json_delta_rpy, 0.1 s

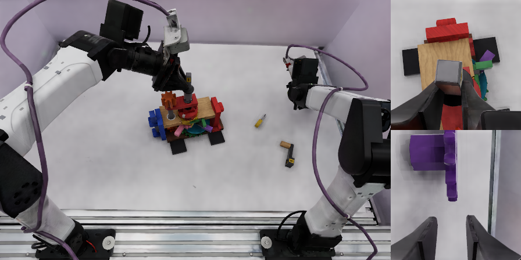R 451 -432 63, 52 -57 -63, 1 -74 68, 22. L 371 13 247, 9 -90 -43, -99 -11 3, 14. Camera -2 3 704, 46 -3 -89, 0 -100 3

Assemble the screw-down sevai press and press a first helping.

{"left": {"position": {"x": 0.0, "y": 0.0, "z": 1.5}, "rotation": {"roll": -0.1, "pitch": -0.3, "yaw": -0.1}, "grip": 0.00}}
